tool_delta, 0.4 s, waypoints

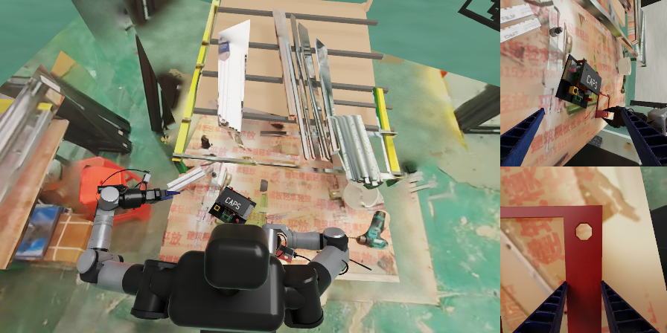R 144 1362 152, 24 97 -8, -37 2 -93, 45. L -344 1159 386, 80 52 31, 56 -83 -7, 103. Camera 1379, 1 91 42, 100 -1 0

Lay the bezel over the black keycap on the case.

R505498476500500500488 L500500500500500500501
